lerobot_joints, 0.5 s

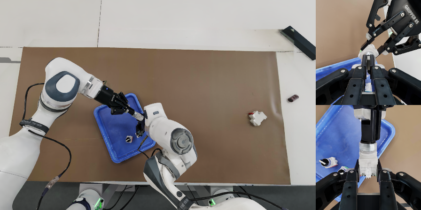R joints 29 9 14 -117 14 154 -28, 491 75 170, 24 41 -88, 86 -50 0, 29. L joints -7 20 -5 -98 -52 88 80, 520 119 196, -44 -74 -50, -79 6 61, 7. Camera 448 7 870, 15 -2 -99, 1 -100 2
{"right_j1.pos": 29.0, "right_j2.pos": 8.8, "right_j3.pos": 13.8, "right_j4.pos": -117.4, "right_j5.pos": 13.9, "right_j6.pos": 153.6, "right_j7.pos": -27.9, "right_grip.pos": 33, "left_j1.pos": -6.9, "left_j2.pos": 19.9, "left_j3.pos": -5.5, "left_j4.pos": -97.7, "left_j5.pos": -51.9, "left_j6.pos": 88.3, "left_j7.pos": 80.0, "left_grip.pos": 8}

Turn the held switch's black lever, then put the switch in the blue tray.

{"right_j1.pos": 29.1, "right_j2.pos": 8.8, "right_j3.pos": 13.8, "right_j4.pos": -117.4, "right_j5.pos": 13.9, "right_j6.pos": 153.6, "right_j7.pos": -27.9, "right_grip.pos": 0, "left_j1.pos": -7.1, "left_j2.pos": 18.7, "left_j3.pos": -5.5, "left_j4.pos": -99.7, "left_j5.pos": -51.9, "left_j6.pos": 89.5, "left_j7.pos": 80.2, "left_grip.pos": 0}
